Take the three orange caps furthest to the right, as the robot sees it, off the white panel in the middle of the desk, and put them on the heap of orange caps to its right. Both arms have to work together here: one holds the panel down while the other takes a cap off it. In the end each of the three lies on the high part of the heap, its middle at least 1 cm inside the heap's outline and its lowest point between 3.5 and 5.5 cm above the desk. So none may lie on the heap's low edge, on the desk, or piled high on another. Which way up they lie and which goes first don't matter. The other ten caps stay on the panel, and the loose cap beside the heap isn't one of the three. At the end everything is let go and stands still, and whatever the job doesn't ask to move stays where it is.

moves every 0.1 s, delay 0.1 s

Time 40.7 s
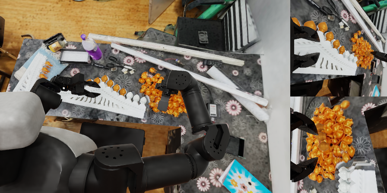C576 R530731324505599516404500529080e546639243 L430735325563578506511498401043e345683250

R501485502501500500508 L503480502502501499540
R501484501 L504479501501501499530
R501485501 L504480501501501499518
R500491501 L504486501501501498508
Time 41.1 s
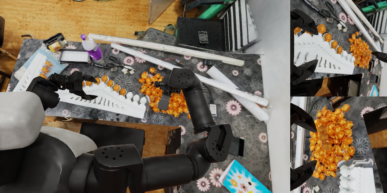C576 R530725324505598517404500529092e547637243 L430729325562578506511499401088e343683252

R500497501 L503493501
L502495501
L503496500
L503496500
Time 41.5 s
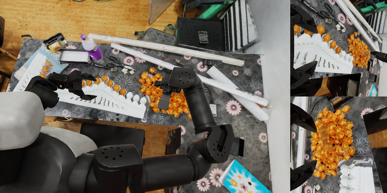C576 R530724324505598517404500529092e547636243 L430727325563577506511499401093e343683253

L503496500
L503496501
L502497501
L501498501
hold
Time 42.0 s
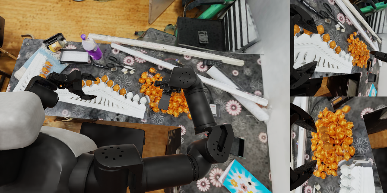C576 R530724324505598517404500529092e547636243 L430726325563577506511499401093e343683253

hold
hold
hold
hold
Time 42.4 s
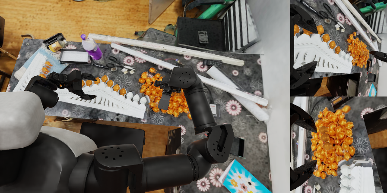C576 R530724324505598517404500529092e547636243 L431726325564577506511499401093e343683253

hold
hold
hold
hold
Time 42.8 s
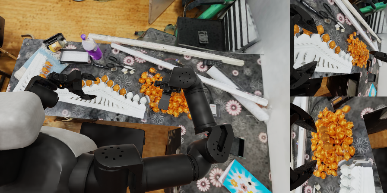C576 R530724324505598517404500529092e547636243 L431726325564577506511499401093e343683253

hold
hold
hold
hold
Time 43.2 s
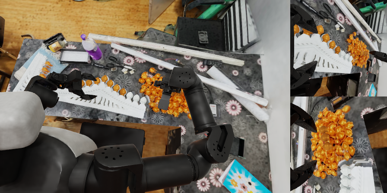C576 R530724324505598517404500529092e547636243 L431726325564577506511499401093e343683253

done
